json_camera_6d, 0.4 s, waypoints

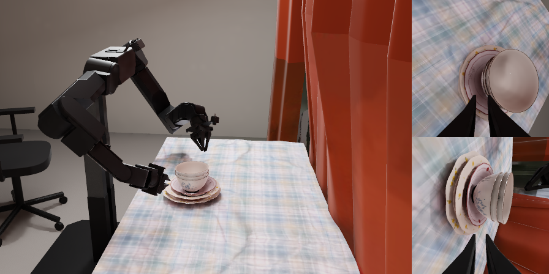R -142 163 1581, 48 20 85, 28 -96 6, 12. L -9 46 1778, 20 91 -35, -69 -12 -71, 14. Camera 813, 0 -94 -34
{"right": {"position": [-0.142, 0.163, 1.581], "rotation": [-0.831, -0.207, 0.516, 0.278, -0.958, 0.064], "gripper": 0.012}, "left": {"position": [-0.009, 0.046, 1.778], "rotation": [0.693, -0.384, -0.610, -0.693, -0.124, -0.710], "gripper": 0.014}}

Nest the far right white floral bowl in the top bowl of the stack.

{"right": {"position": [-0.141, 0.163, 1.581], "rotation": [-0.829, -0.210, 0.518, 0.282, -0.957, 0.064], "gripper": 0.012}, "left": {"position": [-0.002, 0.018, 1.792], "rotation": [0.687, -0.400, -0.606, -0.694, -0.115, -0.711], "gripper": 0.014}}
